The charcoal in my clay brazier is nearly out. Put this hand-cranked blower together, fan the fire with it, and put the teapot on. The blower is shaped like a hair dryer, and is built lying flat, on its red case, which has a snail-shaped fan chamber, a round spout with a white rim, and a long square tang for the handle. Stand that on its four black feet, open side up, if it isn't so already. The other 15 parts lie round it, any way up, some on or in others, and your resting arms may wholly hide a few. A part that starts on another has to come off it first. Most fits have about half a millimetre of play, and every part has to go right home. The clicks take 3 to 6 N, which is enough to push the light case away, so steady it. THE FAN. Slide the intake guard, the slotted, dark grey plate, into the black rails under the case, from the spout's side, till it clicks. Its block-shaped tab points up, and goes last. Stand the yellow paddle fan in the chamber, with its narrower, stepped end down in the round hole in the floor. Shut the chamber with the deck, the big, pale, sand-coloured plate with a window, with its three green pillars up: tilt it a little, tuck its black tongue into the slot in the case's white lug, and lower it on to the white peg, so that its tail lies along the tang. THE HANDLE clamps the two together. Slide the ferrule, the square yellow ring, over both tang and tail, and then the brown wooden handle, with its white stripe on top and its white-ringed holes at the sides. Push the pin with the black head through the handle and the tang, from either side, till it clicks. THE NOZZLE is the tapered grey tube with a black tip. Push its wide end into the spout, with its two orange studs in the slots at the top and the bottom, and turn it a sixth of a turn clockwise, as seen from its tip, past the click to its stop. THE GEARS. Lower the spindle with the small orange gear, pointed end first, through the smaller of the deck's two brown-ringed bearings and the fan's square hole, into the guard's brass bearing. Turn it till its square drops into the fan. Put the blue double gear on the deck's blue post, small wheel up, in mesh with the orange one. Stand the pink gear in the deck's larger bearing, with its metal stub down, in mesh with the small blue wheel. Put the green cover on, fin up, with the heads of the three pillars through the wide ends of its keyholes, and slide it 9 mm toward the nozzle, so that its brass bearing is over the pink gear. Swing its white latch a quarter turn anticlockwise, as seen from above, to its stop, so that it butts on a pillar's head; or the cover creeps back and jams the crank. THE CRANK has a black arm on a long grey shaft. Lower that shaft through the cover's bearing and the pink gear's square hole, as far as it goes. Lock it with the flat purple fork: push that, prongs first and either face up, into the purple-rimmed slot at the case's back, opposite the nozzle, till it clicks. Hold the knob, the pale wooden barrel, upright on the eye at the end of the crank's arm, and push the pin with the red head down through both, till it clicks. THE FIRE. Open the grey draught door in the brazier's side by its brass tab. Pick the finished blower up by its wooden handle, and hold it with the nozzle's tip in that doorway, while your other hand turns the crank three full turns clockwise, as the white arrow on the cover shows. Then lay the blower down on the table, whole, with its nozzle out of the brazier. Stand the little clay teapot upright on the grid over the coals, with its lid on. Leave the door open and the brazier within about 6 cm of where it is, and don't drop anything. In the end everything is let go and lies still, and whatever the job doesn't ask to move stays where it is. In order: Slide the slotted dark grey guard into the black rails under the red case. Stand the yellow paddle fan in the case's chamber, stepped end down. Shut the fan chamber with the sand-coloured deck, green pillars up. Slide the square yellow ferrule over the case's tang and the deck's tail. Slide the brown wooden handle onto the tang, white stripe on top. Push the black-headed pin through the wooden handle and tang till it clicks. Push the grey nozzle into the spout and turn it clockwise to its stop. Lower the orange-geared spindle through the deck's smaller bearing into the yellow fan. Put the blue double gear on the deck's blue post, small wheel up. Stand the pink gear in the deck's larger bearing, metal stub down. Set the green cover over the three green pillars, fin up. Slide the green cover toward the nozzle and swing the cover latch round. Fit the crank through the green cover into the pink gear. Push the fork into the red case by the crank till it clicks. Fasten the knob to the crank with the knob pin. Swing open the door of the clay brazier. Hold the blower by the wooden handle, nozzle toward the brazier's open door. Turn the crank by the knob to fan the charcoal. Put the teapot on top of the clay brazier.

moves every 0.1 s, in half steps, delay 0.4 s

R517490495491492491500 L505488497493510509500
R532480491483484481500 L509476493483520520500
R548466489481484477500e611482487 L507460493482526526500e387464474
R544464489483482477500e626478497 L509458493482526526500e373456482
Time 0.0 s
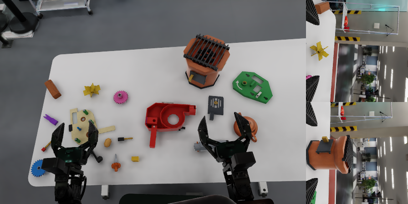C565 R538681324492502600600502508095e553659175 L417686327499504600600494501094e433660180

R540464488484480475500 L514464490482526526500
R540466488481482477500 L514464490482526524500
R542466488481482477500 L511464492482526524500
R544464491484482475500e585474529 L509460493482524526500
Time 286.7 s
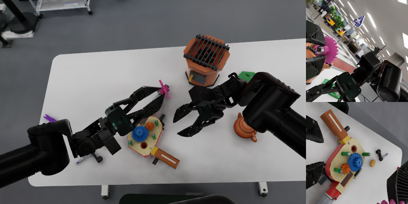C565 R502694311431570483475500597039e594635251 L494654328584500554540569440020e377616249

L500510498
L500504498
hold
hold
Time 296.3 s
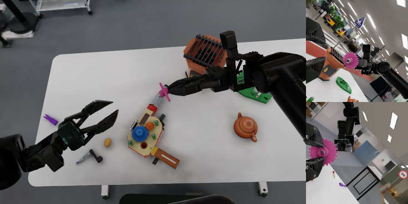C565 R497656328402503481488569571020e582630264 L458657320584499554539569439028e369608234

L490502502
L494500501
L496500501
hold
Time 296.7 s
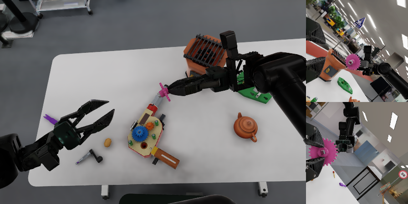C565 R497656328402503481488569571020e582630264 L455657320584499554539569439028e368608234

hold
hold
R508500501
R514500502
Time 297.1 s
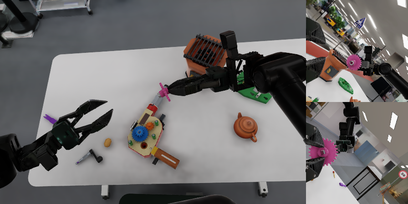C565 R497656328402503481488569571020e582630264 L455657321584500554539569439028e368607234

R516500504
R517500505
R519500505
R519500505
R514500504
R508500503
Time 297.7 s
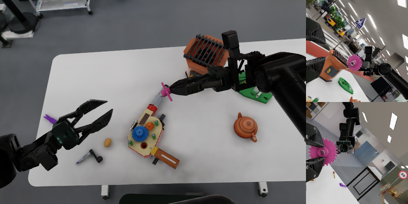C565 R499656329402502480487569571020e582630264 L454657321584500554539569439028e368607234

R504500501
hold
hold
hold
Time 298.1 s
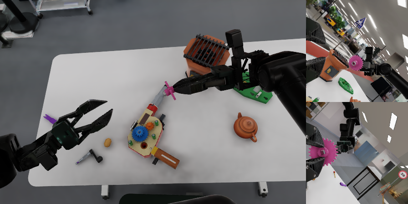C565 R502656329402502480487569571020e583629265 L454657321584500554539569439028e368607234

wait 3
R491504495500496498490e495498503
R467514477504488488490e491496509
R435526451508476475490e481490515
R410538425514466462490e472486522
R405548410523458453490e465480527
R414558404533454446490e461474530
R429562408541454442490e457470532
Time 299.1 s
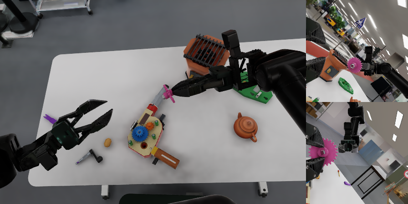C565 R499659326403509476489569572020e582628266 L454657321584500554539569439028e368607234

R447562421549456443490e455468531
R463552438555458448490e455464529
R474542456558460452490e455464528
R482526473559464460490e458464524
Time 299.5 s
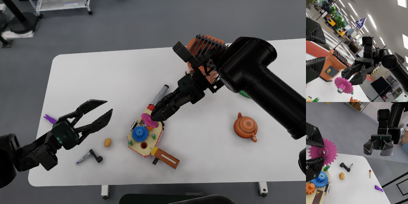C565 R482671310424548457491558581020e576624271 L454657321584500554539569439028e368607234

R484512483555468470490e465468519
R487504492548474479490e472472514
R489498494537480485490e478478511
R492496497522488491490e485486506
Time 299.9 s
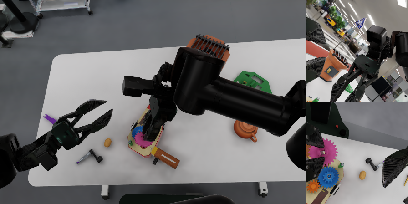C565 R476682300459586468484527595020e567618276 L454657321584500554539569439028e368607234

R494496497509494497490e493494503
hold
hold
hold
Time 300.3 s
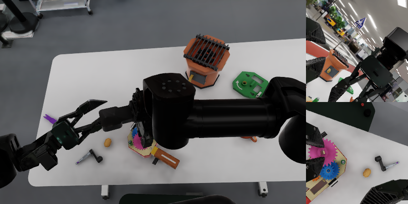C565 R474683299476597491470501596020e562613279 L454657321584500554539569439028e368607234

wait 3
R500512500
R500522500
R500526498
R502516498
R500514498
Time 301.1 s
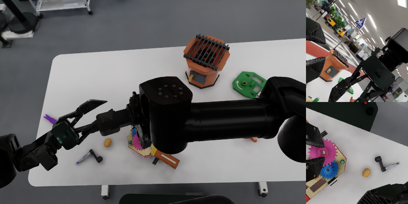C565 R474682299476597493469499595020e562613279 L454657321584500554539569439028e368607234

R500514500
R502518498
R500518498
R500518498
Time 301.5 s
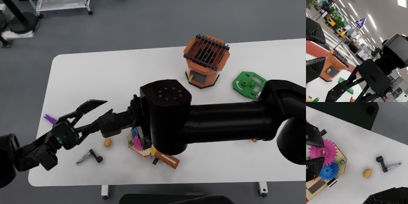C565 R474686299476597494469499595020e561614278 L454657321584500554539569439028e368607234

R500512500
R500506500
hold
hold
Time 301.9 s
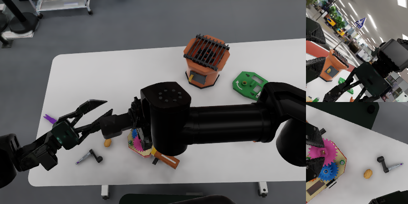C565 R474689299476597494469499595020e561616278 L454657321584500554539569439028e368607234

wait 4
R500498498500504500490
R498498498500508502490
R496502497
R498510498
R502512500
